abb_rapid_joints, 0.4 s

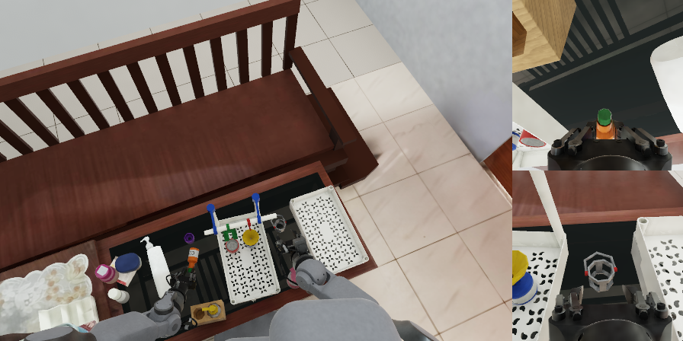R joints -53 63 -21 90 46 -24 31, 480 -59 54, 68 20 -71, 28 -96 -1, 58. L joints 33 -23 66 -101 105 17 29, 360 305 54, 68 -12 -73, 15 99 -2, 21. Camera 65 52 1461, 44 -1 -90, -3 -100 -1
T_ROB_R: MoveAbsJ [-53.2,62.8,-21.0,89.5,45.9,-23.8,30.8], vmax, fine, tool0;
T_ROB_R: g_MoveTo 57.6;
T_ROB_L: MoveAbsJ [33.2,-22.5,66.1,-100.8,105.1,17.2,28.5], vmax, fine, tool0;
T_ROB_L: g_MoveTo 20.8;

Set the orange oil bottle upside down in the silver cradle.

T_ROB_R: g_MoveTo 57.9;
T_ROB_L: MoveAbsJ [33.7,-23.7,66.7,-98.6,107.9,18.7,28.8], vmax, fine, tool0;
T_ROB_L: g_MoveTo 0.0;
